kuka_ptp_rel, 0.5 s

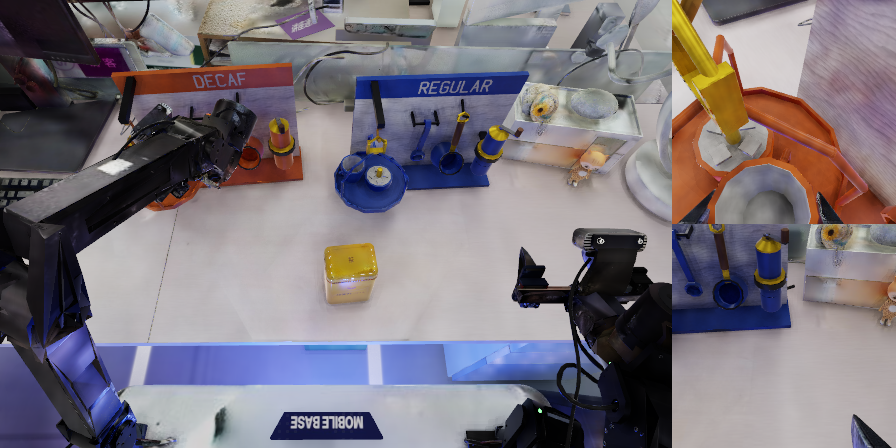R joints -19 26 32 -31 -18 -8, 235 -327 209, 91 1 -42, 1 -100 0, 87. L joints -21 111 86 -45 -51 -71, 440 273 134, 45 64 -63, 84 -53 7, 47. Camera 0 -5 716, 48 -2 -88, 1 -100 2

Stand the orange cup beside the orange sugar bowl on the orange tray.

R: GRIP(87.1)
L: PTP_REL {A1 -0.11, A2 0.69, A3 -2.08, A4 2.67, A5 -0.03, A6 -0.10}
L: GRIP(30.8)
